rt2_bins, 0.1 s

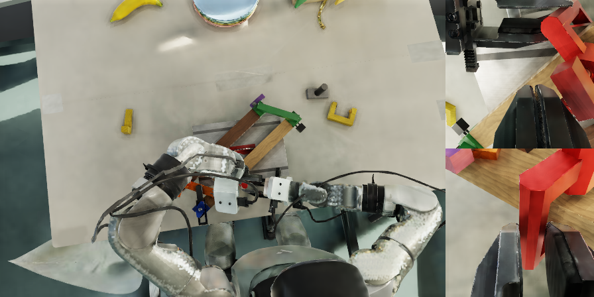R 193 39 82, 23 91 -35, 97 -24 0, 13. L 222 47 151, -8 -40 -91, 20 89 -41, 0. Camera 176 101 833, 16 -2 -99, -10 -99 0

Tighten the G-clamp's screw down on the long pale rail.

0 128 128 128 128 128 128 255 127 128 128 128 128 128 255
